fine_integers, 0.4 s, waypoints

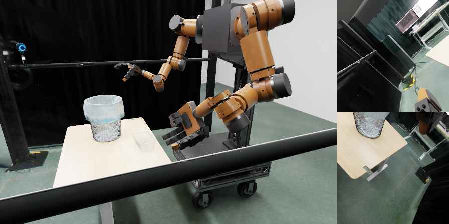R 668 -527 335, 69 13 -71, -15 99 3, 150, tips -94 -46 167, -184 -207 115, -160 -231 112, -38 -91 42, -19 -109 35. L 583 508 232, 89 29 -35, 28 -96 -7, 151, tips -94 46 167, -183 207 115, -160 232 111, -37 91 43, -18 109 35. Base. Camera 825 1267 659, -28 -90 -34, -95 30 0
66804,-52654,33531,-1642,23571,1148,15000,-9395,-4571,16720,-18380,-20663,11540,-16021,-23079,11177,-3752,-9064,4249,-1908,-10920,3458,58252,50820,23167,-23968,-2881,-16434,15100,-9428,4602,16688,-18302,20744,11496,-15974,23187,11096,-3702,9068,4265,-1841,10938,3509,0,0,0

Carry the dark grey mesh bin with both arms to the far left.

66807,-52648,33540,-1642,23571,1150,15000,-9395,-4568,16721,-18352,-20643,11575,-16013,-23073,11188,-3767,-9073,4224,-1931,-10930,3408,58250,50820,23166,-23968,-2882,-16432,15100,-9428,4600,16688,-18282,20729,11521,-15936,23157,11143,-3729,9086,4219,-1860,10949,3469,1888,-549,-28
